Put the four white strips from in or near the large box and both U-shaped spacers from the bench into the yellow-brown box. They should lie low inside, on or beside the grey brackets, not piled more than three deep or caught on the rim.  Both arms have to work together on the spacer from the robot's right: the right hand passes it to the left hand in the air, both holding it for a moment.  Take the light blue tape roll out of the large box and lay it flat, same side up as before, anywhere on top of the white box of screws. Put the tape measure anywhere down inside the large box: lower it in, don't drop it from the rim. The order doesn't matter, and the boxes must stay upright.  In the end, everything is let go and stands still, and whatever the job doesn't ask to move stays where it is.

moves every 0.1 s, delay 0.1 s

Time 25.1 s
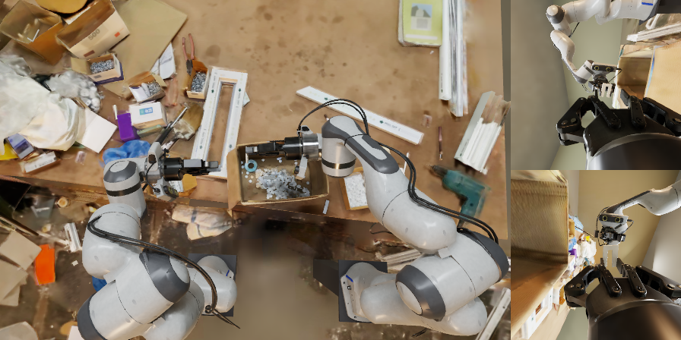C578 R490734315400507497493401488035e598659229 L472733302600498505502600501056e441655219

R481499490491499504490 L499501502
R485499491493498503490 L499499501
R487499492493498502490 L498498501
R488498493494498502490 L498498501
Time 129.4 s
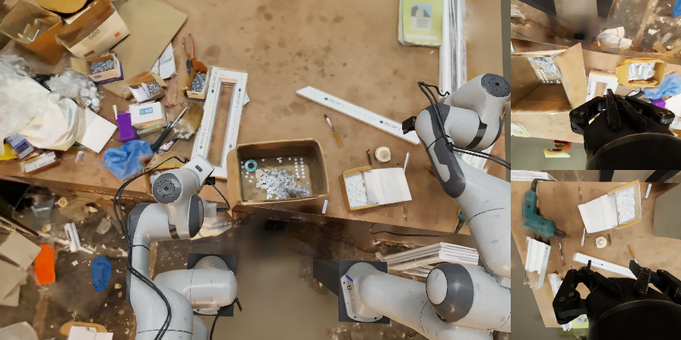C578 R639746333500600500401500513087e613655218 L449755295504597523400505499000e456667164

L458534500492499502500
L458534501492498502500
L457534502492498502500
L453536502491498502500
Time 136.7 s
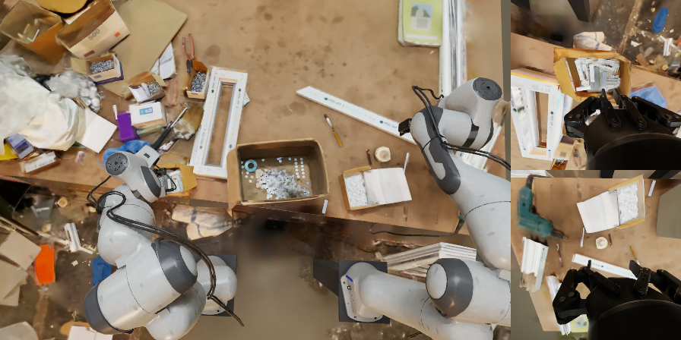C578 R639755334500600499401500512087e613655221 L400791307499600510401500487024e445654220

R502524497 L521461498502498503500
R502524497 L526465498502499503500
R502527497 L531463499502499504500
R502523497 L524470499502499504500
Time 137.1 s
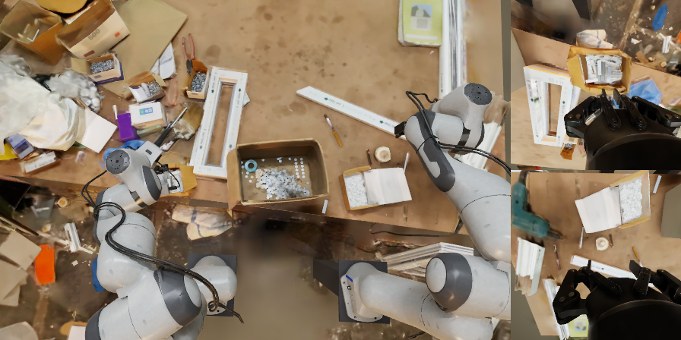C578 R639762334500600499401500512087e614656224 L407780308498599513401499488024e448653209

R502525497 L527470499502498505500
R503526497 L529471498502498505500
R503529497 L535470499503498505500
R503524497 L526476499502498505500
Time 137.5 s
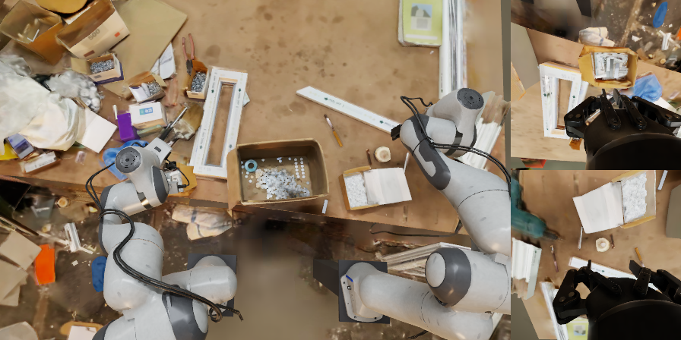C578 R639769334500600499401500512087e614657226 L416773310496599516401497488024e451654200

R502529497 L528475499502498505500
R502535497 L529475499502498505500
R502529497 L522481499502498505500
R502534496 L526480500502498505505
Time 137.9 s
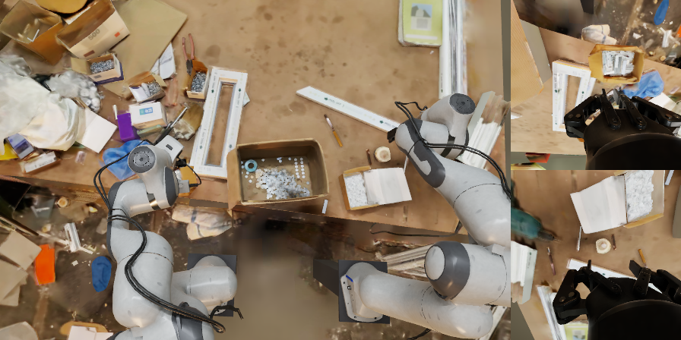C578 R639777334500600499401500512087e615658230 L425766311494598518401496489024e454654194

R503537497 L528480500502498506505
R503542497 L534479501502498506500
R503547497 L538479503503498507500
R503549497 L540480503503498507500
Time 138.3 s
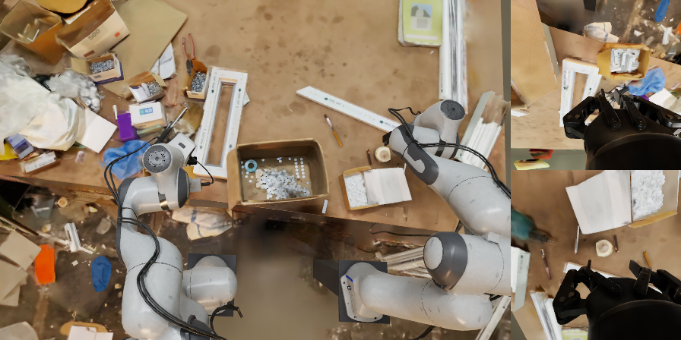C578 R639788334500600499401500512087e616661236 L435761312491597521401493489029e456655189

R503549497 L540482503503497507500
R503546497 L540485503503497506500
R503543497 L540486504504497506500
R502529497 L540488505504498506500
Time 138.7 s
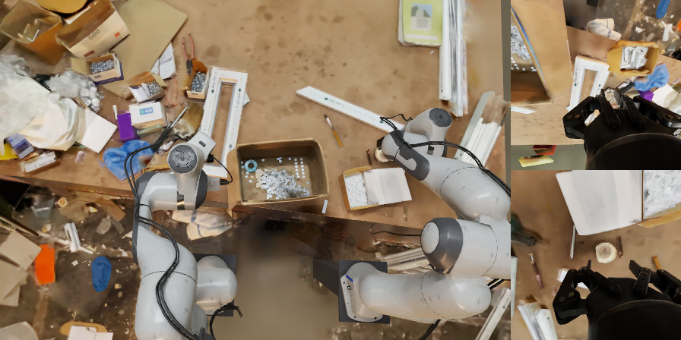C578 R639802334500600499401500512087e618664242 L449757314488596524401490489029e458656186

R502517497 L541489506504498506500
R502506498 L541491508504498507500
R503500498 L542492510504497507500
R503498498 L542493512504497506505
